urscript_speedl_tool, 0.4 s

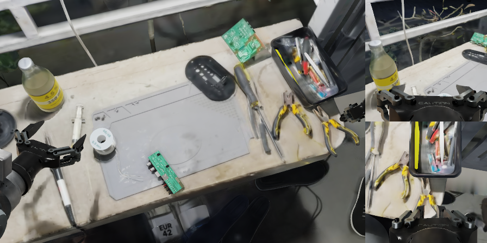R 402 881 373, -7 98 16, 90 0 43, 25. L -260 801 312, 26 58 77, 95 -1 -32, 101. Camera 965, 0 93 38, 100 0 0

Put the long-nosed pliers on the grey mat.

speedl(in_tool([-0.050, -0.005, 0.005, 0.00, -0.01, 0.00]), a=5) # right
rq_move(190) # right
speedl(in_tool([0.000, 0.000, 0.000, 0.00, 0.00, 0.00]), a=5) # left
rq_move(0) # left
